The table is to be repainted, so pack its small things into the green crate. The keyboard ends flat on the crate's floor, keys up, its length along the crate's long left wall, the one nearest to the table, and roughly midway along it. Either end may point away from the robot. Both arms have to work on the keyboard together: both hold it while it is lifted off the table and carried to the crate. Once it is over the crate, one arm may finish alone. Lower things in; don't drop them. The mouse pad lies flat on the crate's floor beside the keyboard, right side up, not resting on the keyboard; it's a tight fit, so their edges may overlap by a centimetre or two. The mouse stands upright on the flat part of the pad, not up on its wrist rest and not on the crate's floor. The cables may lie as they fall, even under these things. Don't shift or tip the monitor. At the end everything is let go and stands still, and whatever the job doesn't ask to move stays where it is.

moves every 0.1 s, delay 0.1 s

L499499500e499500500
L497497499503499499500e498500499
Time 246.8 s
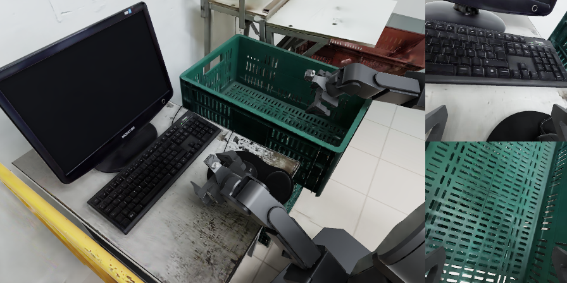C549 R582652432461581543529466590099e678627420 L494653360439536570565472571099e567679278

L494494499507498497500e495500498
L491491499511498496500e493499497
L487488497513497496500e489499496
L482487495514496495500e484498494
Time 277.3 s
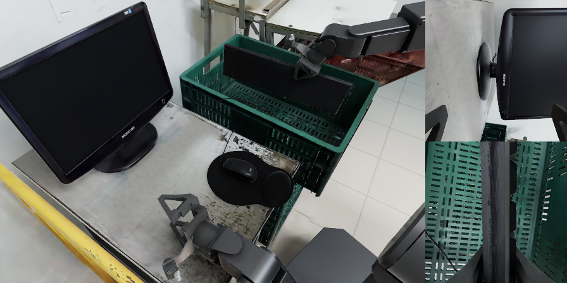C549 R570639444475592530547485587026e657577432 L473642323421517558486402510099e554672248

R497514497499505500490
R497516495499504500490
R497515495499503499490
R497511496499502499490
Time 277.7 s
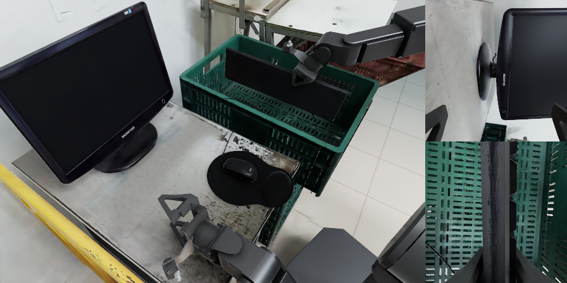C549 R570644444477592532554485583026e654580433 L473642323421517558486402510099e554672248

R496509496499501500490
R498511497499502500490
R498511497499503499490
R497509497
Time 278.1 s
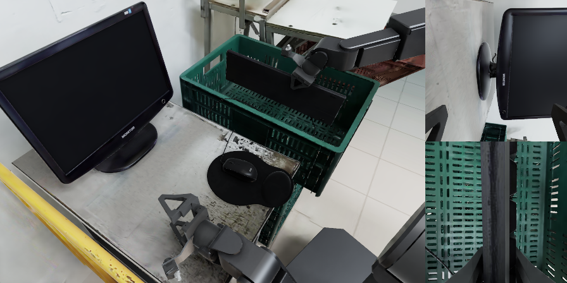C549 R570646443478592532557486581026e653582433 L473642323421517558486402510099e554672248

R496505497
R499504499
R500503500
R500503500
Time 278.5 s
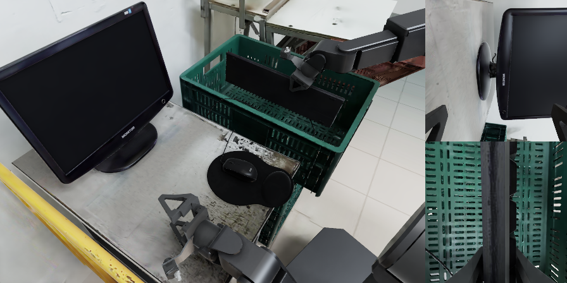C549 R569647442478592532557486581026e651582433 L473642323421517558486401510099e554672248

R500503500
R500503500
R500503500
R500502500
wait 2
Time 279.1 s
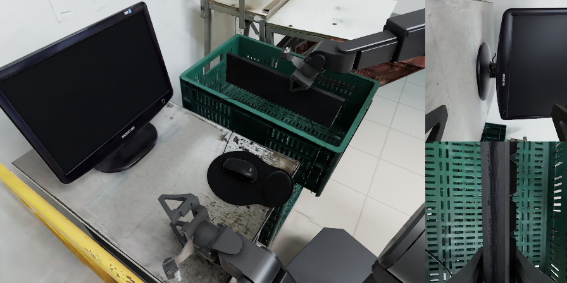C549 R569648442479592532558486581026e651583433 L473642323421517558486401510099e554672248

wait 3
R503514504501501499490
R506528508503501497490
R508534508503500495490
R509537507503500495490
R508536508504500496490
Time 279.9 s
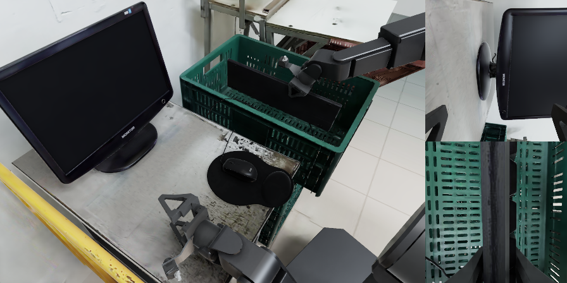C549 R571660445482592535557480580026e649587433 L473642323421517558486401510099e554672248

R505527509504501497490
R507528508503501496490
R506530508503500496490
R506529508503500496490
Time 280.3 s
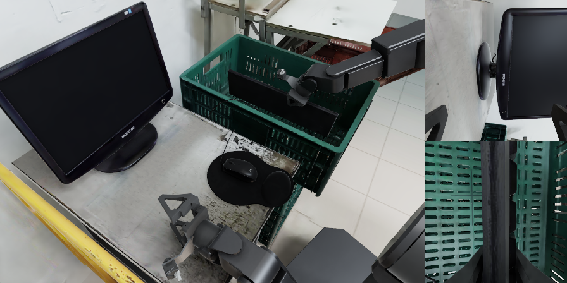C549 R573670448486591540556474579026e646593433 L473642323421517558486401510099e554672248

R507526507503501497490
R504519505503501498490e498515498
R503516504
R498516494499502497540
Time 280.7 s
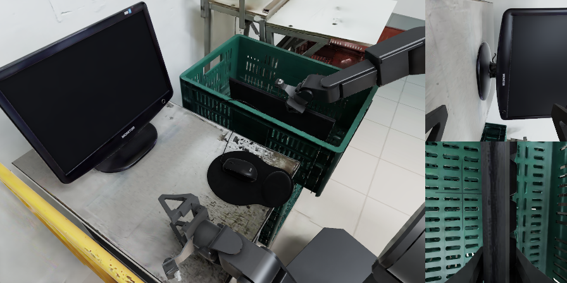C549 R574678450488589543555469578026e642598432 L473642323421517558486401510099e554672248

R495517485498502493540
R490521479496502491540
R491527478495502489540
R496530483495504488535
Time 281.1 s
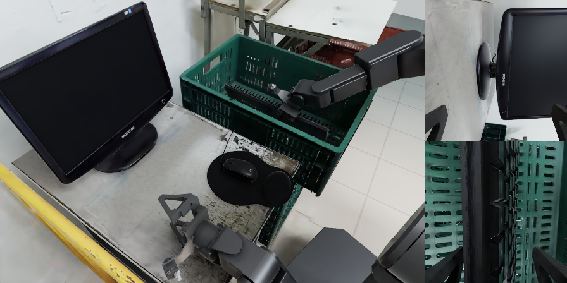C549 R568682444496591541554468577077e634601430 L473642323421517558486401510099e554672248

R499532487496505488522
R499531489496505489507
R499531490497504490500
R498528489497504491500
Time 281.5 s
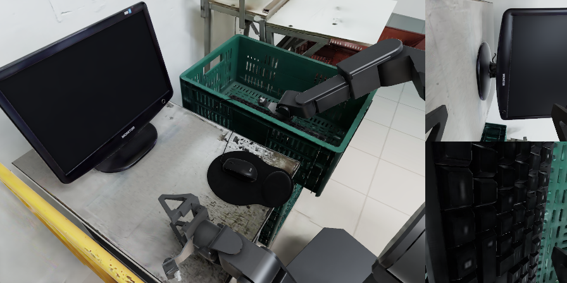C549 R564692439510593536554464576099e621606426 L473642323421517558486401510099e554672248

R497525486497505491500
R498499489498503494500
R500476492499500497500
R503469500499495499500
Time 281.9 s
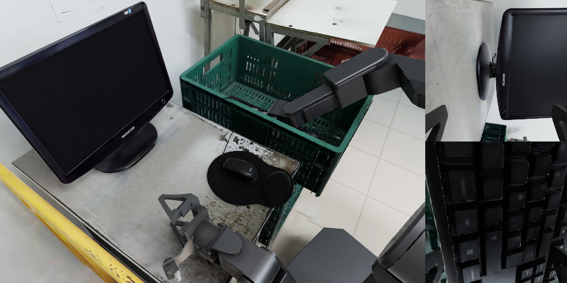C549 R562694432519593532553463576099e615607424 L473642323421517558486401510099e554672248

R502469509500491500500
R509487511498487498500
R513499511497483497500
R514502516498482498500
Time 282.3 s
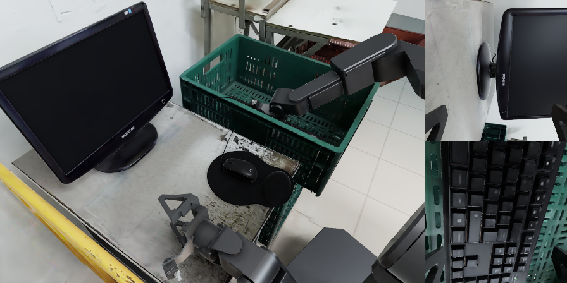C549 R561686436512594532538466586099e618599427 L473642323421517558486401510099e554672248

R514499519498482498500
R512498519498483498500
R512498520498483498500
R513499522498483498500
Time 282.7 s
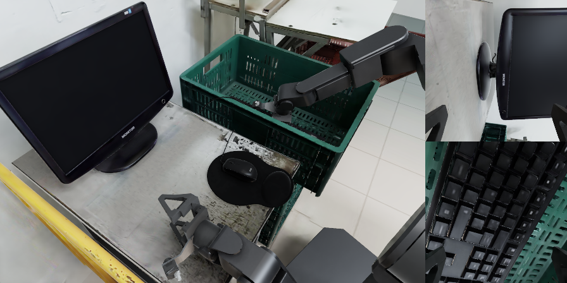C549 R562686440503595530511470595099e625595429 L473642323421517558486401510099e554672248

R514499525499484498500
R514499525499485498500e518497505
R513499524499485498500e516499504
R512500522497485499495
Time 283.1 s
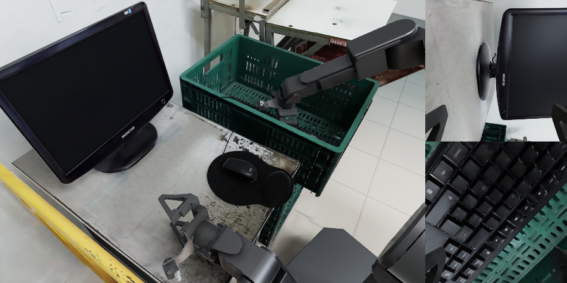C549 R564685446498596528486472595099e628592430 L473642323421517558486401510099e554672248

R512501522498484498495
R512499524499485498500
R513497526500485498500
R513498526499484498500e505500501
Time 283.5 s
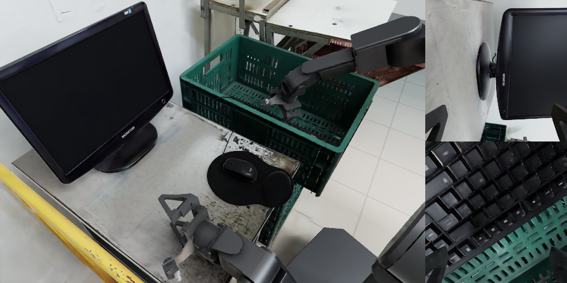C549 R566684452490597520458477588094e630590431 L473642323421517558486401510099e554672248

R513499525499484497500e503502501
R510500524498487500500
R512504520498485498500
R512503519498486497500
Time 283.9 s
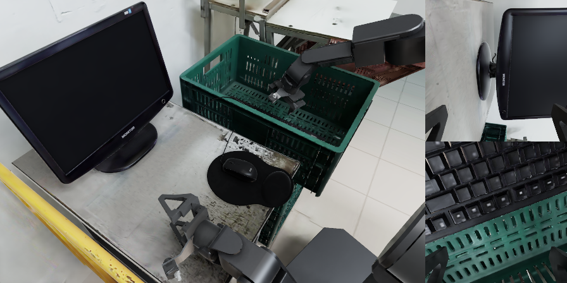C549 R569684459486598513436481575094e630589431 L473642323421517558486401510099e554672248

R507500517499488497500
R504497515501490498500e494500498
R505498511501495499500e501503500
R503501505498497501500
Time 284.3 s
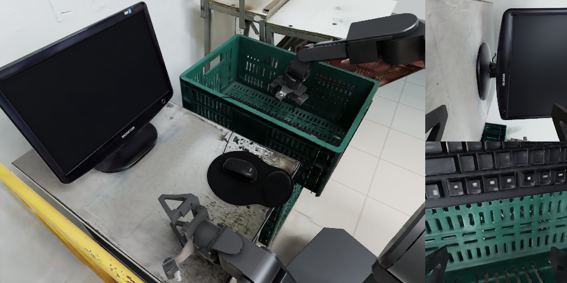C549 R570682465486598512425482564094e626588430 L473642323421517558486401510099e554672248

R507505505498493499500
R508505509500492498500
R507504508500492497500
R506503506500495497500
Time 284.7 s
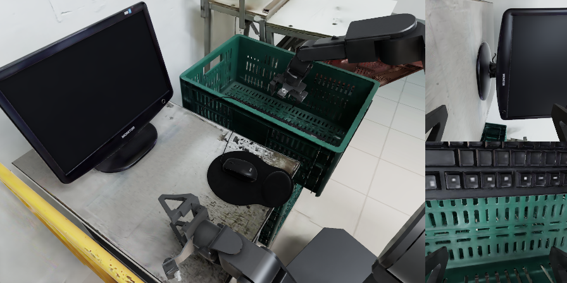C549 R571683466484599506418484555094e625588429 L473642323421517558486401510099e554672248

R505501505e501504500
R503499503e505504501
R501501500
R506506500
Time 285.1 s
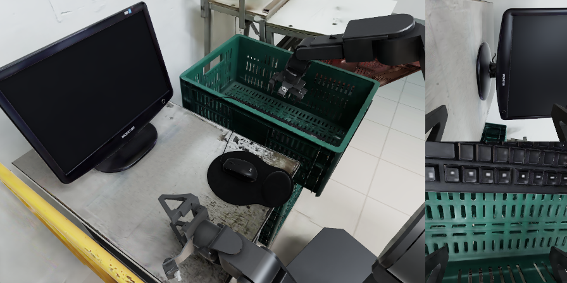C549 R570681467485599507417483553094e624588429 L473642323421517558486401510099e554672248

R507507500
R506506499
R505505500
R504503500
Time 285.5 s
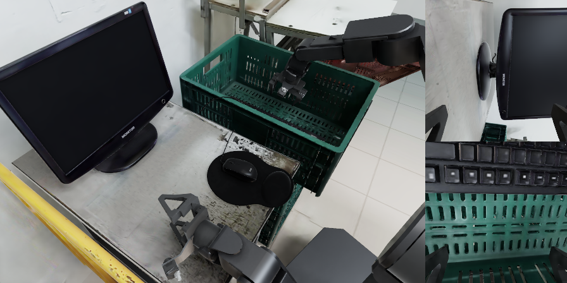C549 R570682467485599507417484553094e624589429 L473642323421517558486401510099e554672248

R503501501
R502501501
hold
hold
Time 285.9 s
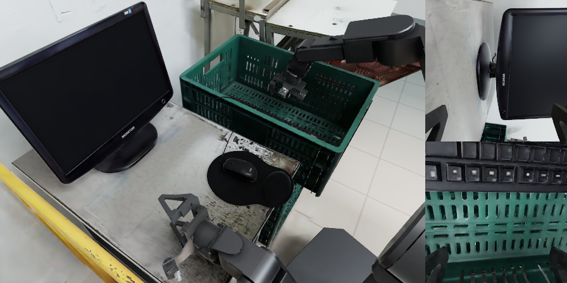C549 R571683467486599507417484554094e624590429 L473642323421517558486401510099e554672248

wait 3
R498514497
R496529494
R499529494
R495525492
R493518497
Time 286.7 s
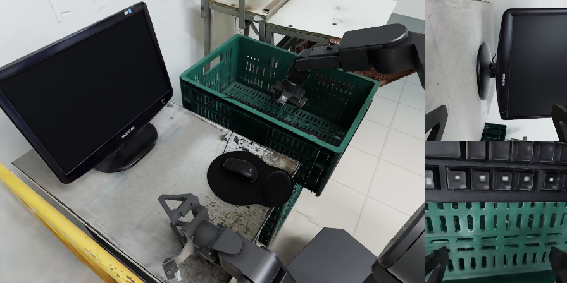C549 R572692466487599506418486555094e622595428 L473642323421517558486401510099e554672248

R494520498
R496525495
R491517486
R483505479
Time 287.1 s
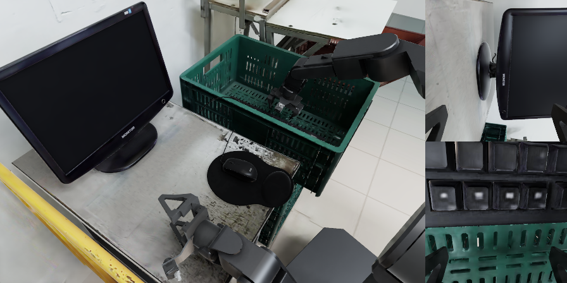C549 R571700465487599507418485555094e619600426 L473642323421517558486401510099e554672248

R477497473
R473496469498497503500e502503500
R474497469498497502500
R474499467497498503500
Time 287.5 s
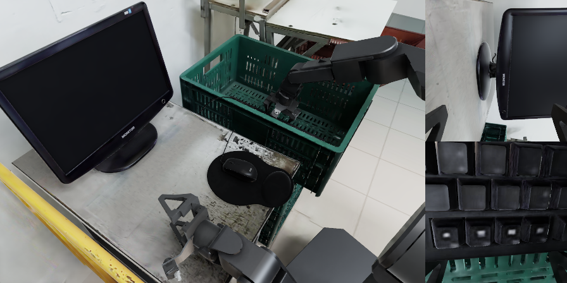C549 R566701459488599510418485555094e618602426 L473642323421517558486401510099e554672248

R478500472497497502500
R479501471497496502500
R479501473497497502500
R479501470496496502500
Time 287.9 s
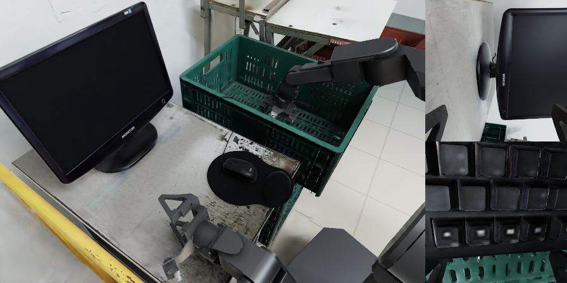C549 R563700455488599511419484556094e619603426 L473642323421517558486401510099e554672248

R480502472497496502500
R481502473496496502500
R482503472496496502500
R482503473497496502500
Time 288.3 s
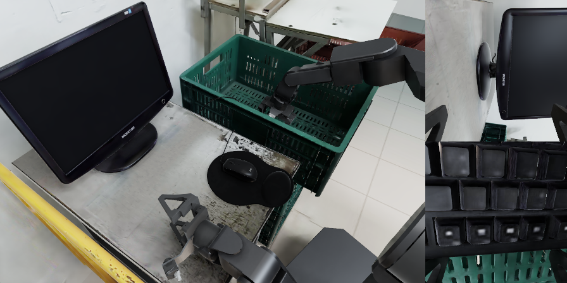C549 R561700453488599511419484556094e618603426 L473642323421517558486401510099e554672248

R482503471496496502500
R482504471496496502500
R484504473496496501500
R485504475496496501500
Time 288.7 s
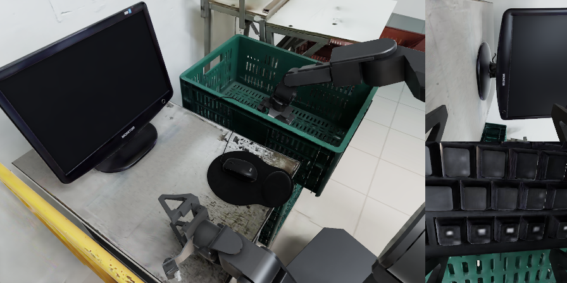C549 R559700451488599511419484556094e618603426 L473642323421517558486401510099e554672248

R485504476496496502500
R486504477496496502500
R486504477496496502500
R487504477496496502500
R487504477496496501500
R487504477496496501500
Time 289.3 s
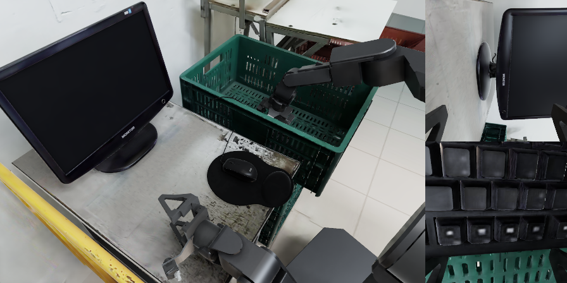C549 R559699451488599511419484556094e617603426 L473642323421517558486401510099e554672248

R488504480497496501500
R493504485498497501500
R498503492
R501503494
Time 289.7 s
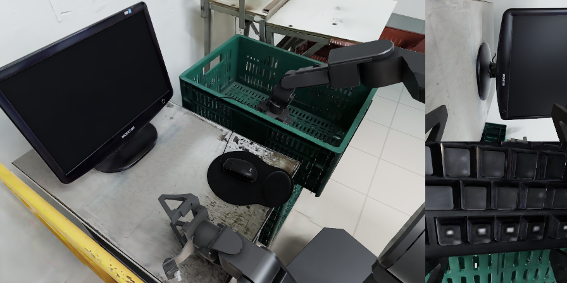C549 R555700446486599508417484554094e616604425 L473642323421517558486401510099e554672248

R501503495
R502503496
R502503496
R502503497
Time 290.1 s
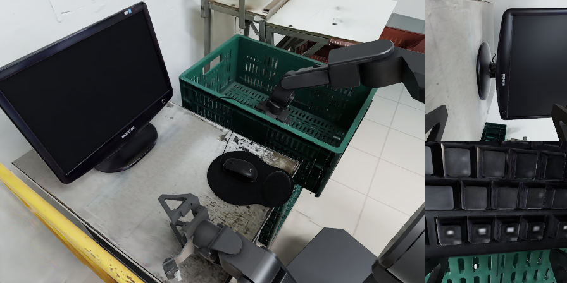C549 R555700446486599508417484554094e616604425 L473642323421517558486401510099e554672248

R502503497
R502503497
R502503497
R502503497
R502503497
R502503497
R502503497
R502503497
R504503500
R505503502
R509502508
R513501513
R516496518
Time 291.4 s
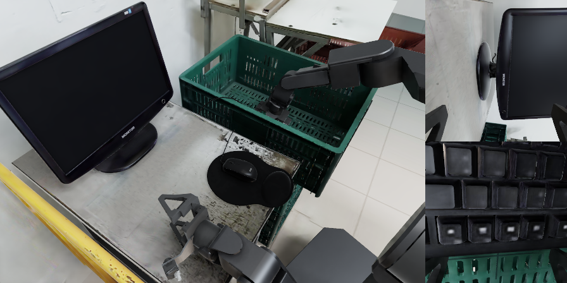C549 R555700445484598506417483553094e616604425 L473642323421517558486401510099e554672248

R518491521501502498500
R517481523502502498500
R514471525504502499500
R510458525504505500500
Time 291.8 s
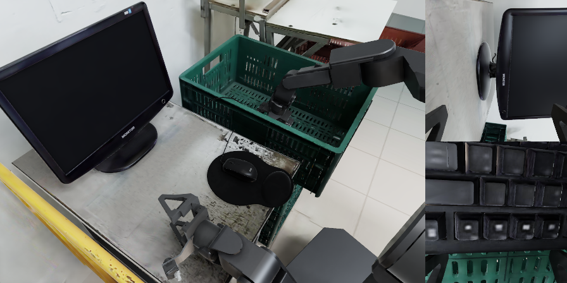C549 R558699444486599502415487552094e619602426 L473642323421517558486401510099e554672248

R505447524504508502500
R498439517504512505500
R496436509503515506500
R495435504502517507500
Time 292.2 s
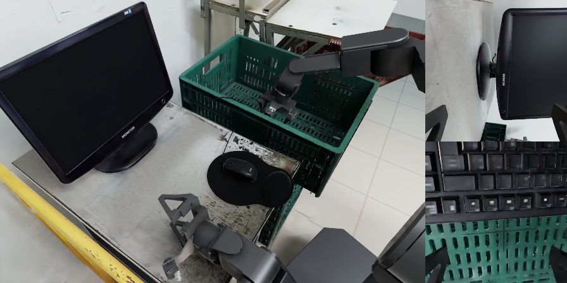C549 R557684443485599503422486561094e625596429 L473642323421517558486401510099e554672248

R494434502502518507500
R495436499502517507500
R495438495501517507500
R497443491501518506500
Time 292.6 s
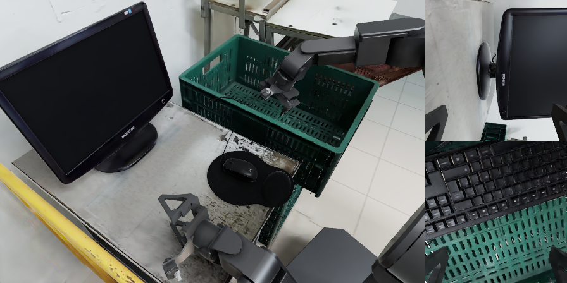C549 R552661436477597505444482581094e635589432 L473642323421517558486401510099e554672248

R498447488501518506500e522490503
R499451483500517506500e519492502
R499455479498518506500
R500463477498517504500
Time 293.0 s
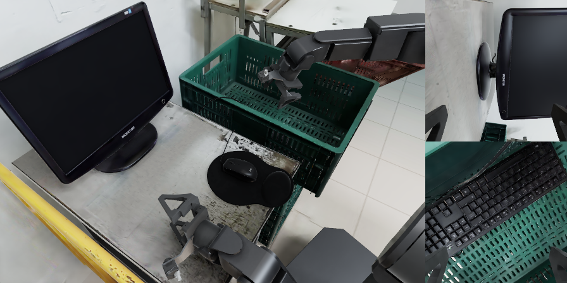C549 R549645425472596508469483593094e639587432 L473642323421517558486401510099e554672248

R499467474498517504500
R495471474499515504500
R492477470499512504500e485481497
R493483478500509503500e485477497
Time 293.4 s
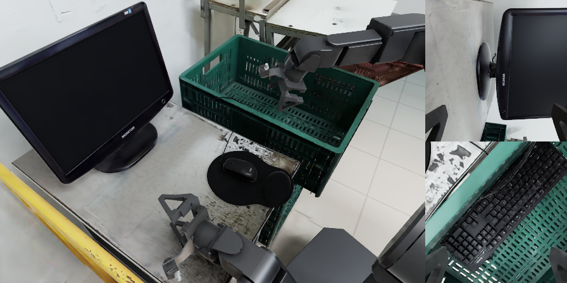C549 R547638411469595507493490599094e636586432 L473642323421517558486401510099e554672248

R494486483503508501500
R492491482500511501500
R491494476499509500500
R490496475499509500500e472486491
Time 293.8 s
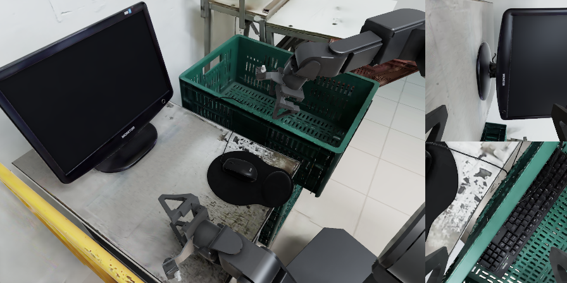C549 R543635400468594510504491599094e626583430 L473642323421517558486401510099e554672248

R490500477499510501500e470485489
R489500477502509500500
R492494489502506501500
R490497489501505501500
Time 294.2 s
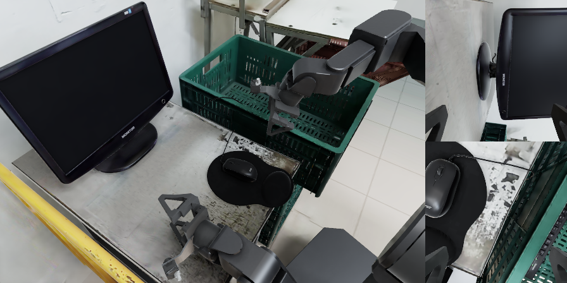C549 R539637388469595509514495599094e615583426 L473642323421517558486401510099e554672248

R489501488500510500500
R485503479500510500500e466496482
R489503485500506500500e477494487
R490509494501507500500
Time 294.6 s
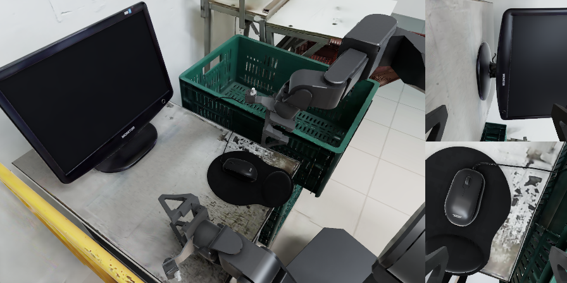C549 R535638376469594509522498598094e604584420 L473642323421517558486401510099e554672248

R487514498501511501500
R484521489500509500500
R489514494500505499500
R490510506501506500500
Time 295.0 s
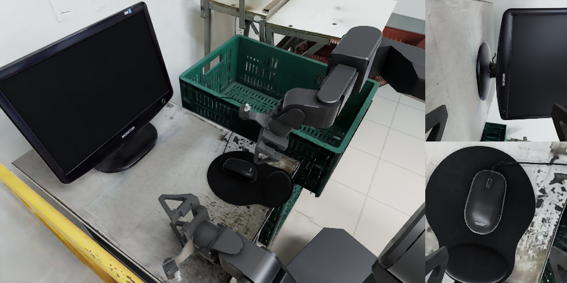C549 R531644368469595509528500596094e595589414 L473642323421517558486401510099e554672248

R489510511502508501500
R490514509502507500500
R492513505502505499500
R492508511502506500500
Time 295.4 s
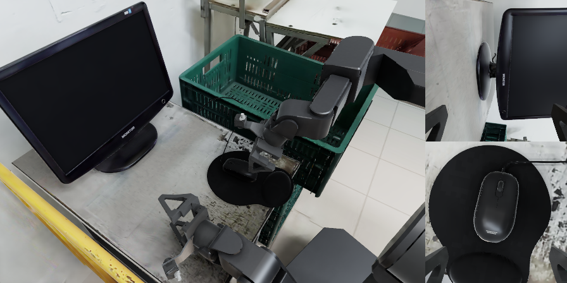C549 R528650365469595510533501595094e591594411 L473642323421517558486401510099e554672248

R492506513502506500500
R494506512502505500500
R494505512502505500500
R494505512502505500500
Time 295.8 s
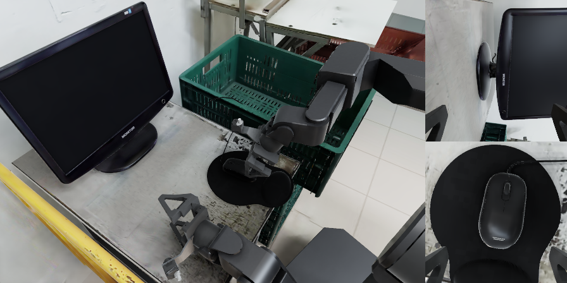C549 R526652363468594510535502594094e589596409 L473642323421517558486401510099e554672248

R494506512503505500500
R495503513503504500500
R497501515503503500500
R497500517502504500500
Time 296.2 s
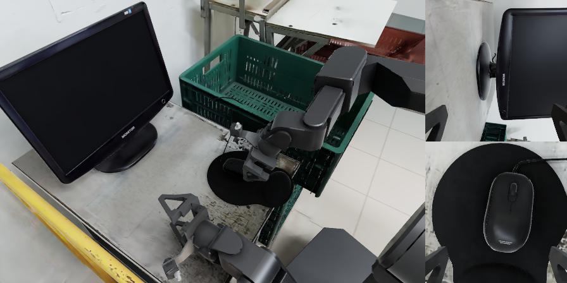C549 R526654362468594510536502593094e588598408 L473642323421517558486401510099e554672248

R497500517502504500500
R498500517502504500500
R497499518503504500500
R498498513502503500500
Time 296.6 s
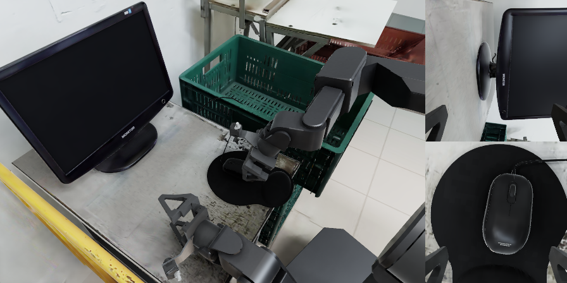C549 R525654363468594511537502593094e588598408 L473642323421517558486401510099e554672248

R499499510
R500498507
R499498505
R499498503
